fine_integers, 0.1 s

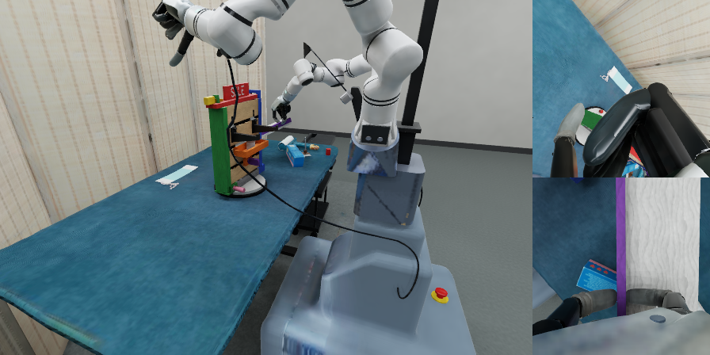R 420 -334 192, -5 6 -100, 80 -60 -7, 9, tips -1 98 114, -14 108 146, -15 87 76, -34 79 72, -51 80 66. L 500 292 507, 64 -28 -72, 47 -60 65, 87, tips 6 71 142, 17 149 151, 21 87 84, 37 78 73, 54 80 67. Camera 1 906 486, 34 -85 -40, -93 -37 -1
42002,-33411,19237,-27462,-13690,273,853,-95,9848,11354,-1445,10821,14608,-1540,8679,7637,-3421,7867,7248,-5137,8019,6620,50007,29188,50750,23060,9600,6990,8703,566,7136,14203,1730,14891,15080,2123,8669,8372,3705,7764,7260,5435,8027,6733

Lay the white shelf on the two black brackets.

39186,-32310,23977,-26997,-14479,927,0,-94,9847,11357,-1444,10807,14602,-1540,8679,7636,-3421,7867,7247,-5137,8019,6619,50006,29189,50768,23059,9600,6988,8859,562,7180,14181,1736,14861,15085,2123,8669,8372,3700,7768,7250,5433,8028,6729
